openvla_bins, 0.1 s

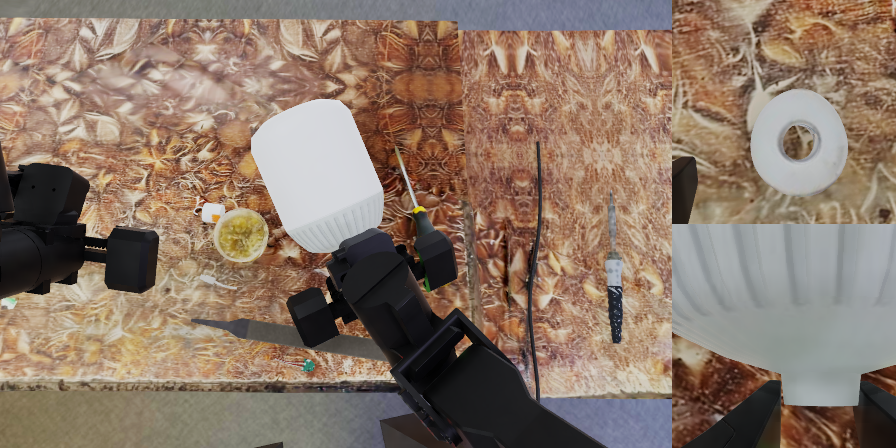R 20 40 588, -32 -44 84, 91 -40 13, 19. L -270 21 562, 7 -9 99, 99 13 -6, 74. Camera 636, 0 -33 -94

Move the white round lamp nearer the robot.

128 137 133 128 127 127 0 128 128 128 128 128 128 220
